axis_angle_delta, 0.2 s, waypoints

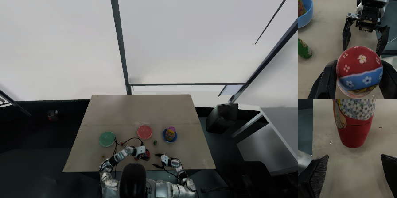R 207 -116 41, 26 93 -27, 96 -27 -2, 68. L 229 -59 114, 1 -86 -51, -100 -3 2, 45. Camera -46 -45 1077, 65 -2 -76, -1 -100 2

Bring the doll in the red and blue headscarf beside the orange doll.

right position: 0.0 0.0 0.0; rotation: -0.96 0.05 0.27 1.0; gripper: 6.8
left position: -0.3 -0.4 -0.6; rotation: -0.36 -0.41 -0.84 1.5; gripper: 3.4
